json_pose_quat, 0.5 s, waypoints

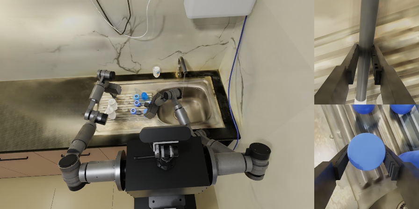R 465 96 211, 18 45 -87, 93 -37 0, 38. L 635 338 188, 14 -5 -99, -29 -96 0, 16. Camera -175 23 1314, 53 -1 -84, -5 -100 -3
{"right": {"position": [0.465, 0.096, 0.211], "rotation": [0.140, -0.800, -0.544, -0.210], "gripper": 0.038}, "left": {"position": [0.635, 0.338, 0.188], "rotation": [0.012, 0.986, -0.148, 0.074], "gripper": 0.016}}

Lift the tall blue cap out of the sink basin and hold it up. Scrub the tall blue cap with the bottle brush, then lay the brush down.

{"right": {"gripper": 0.055}, "left": {"gripper": 0.036}}
